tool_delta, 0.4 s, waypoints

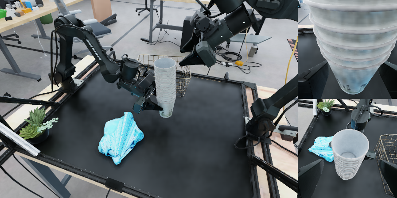R 110 260 491, -74 66 13, 17 -1 99, 79. L 58 471 500, 86 30 -41, -43 0 -90, 65. Camera 593, 0 67 74, 100 0 0

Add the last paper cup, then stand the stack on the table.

R473500468500499501501 L478489455508499497496
